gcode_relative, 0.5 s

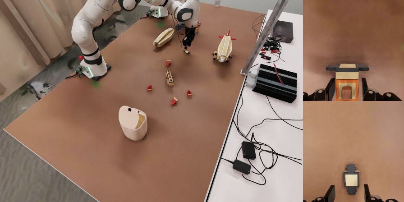R 507 5 65, 0 0 -100, 21 98 0, 49. L 334 408 37, -2 -8 -100, -96 -29 4, 45. Camera 861 -1146 848, -33 52 -78, 87 50 -3

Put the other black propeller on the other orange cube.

T1 G91 G1 X0.8 Y0.4 Z-31.0 A0.0 B0.0 C0.0 S49.4
T2 G91 G1 X0.0 Y0.0 Z0.0 A0.0 B0.0 C0.0 S44.3
